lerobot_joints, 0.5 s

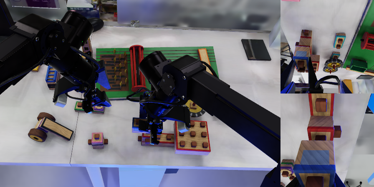R joints 38 112 98 -63 -14 128, 305 -5 109, -1 32 -95, -100 -3 0, 31. L joints -23 100 97 -67 25 -126, 338 87 186, 8 -50 -86, 99 17 0, 52. Camera -10 8 700, 57 0 -82, 7 -100 5
{"right_j1.pos": 38.0, "right_j2.pos": 111.8, "right_j3.pos": 97.9, "right_j4.pos": -63.1, "right_j5.pos": -13.9, "right_j6.pos": 128.0, "right_grip.pos": 36, "left_j1.pos": -22.7, "left_j2.pos": 99.9, "left_j3.pos": 97.2, "left_j4.pos": -67.5, "left_j5.pos": 24.8, "left_j6.pos": -126.0, "left_grip.pos": 59}

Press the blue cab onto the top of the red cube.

{"right_j1.pos": 38.0, "right_j2.pos": 111.1, "right_j3.pos": 94.7, "right_j4.pos": -59.9, "right_j5.pos": -14.5, "right_j6.pos": 128.6, "right_grip.pos": 0, "left_j1.pos": -22.7, "left_j2.pos": 99.9, "left_j3.pos": 97.2, "left_j4.pos": -67.4, "left_j5.pos": 24.8, "left_j6.pos": -126.0, "left_grip.pos": 60}
